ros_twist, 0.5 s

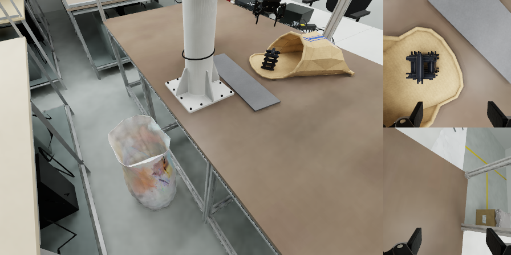R 687 -871 275, 43 -56 -71, 11 -75 66, 88. L 405 26 223, 1 1 -100, -60 80 0, 88. Camera -474 -682 634, 34 57 -75, 85 -52 -2

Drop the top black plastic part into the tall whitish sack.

right_twist: {linear: {x: 0.000, y: 0.000, z: 0.000}, angular: {x: 0.00, y: 0.00, z: 0.00}}
right_gripper: {position: 0.088}
left_twist: {linear: {x: 0.001, y: 0.001, z: -0.001}, angular: {x: 0.00, y: 0.00, z: 0.00}}
left_gripper: {position: 0.088}
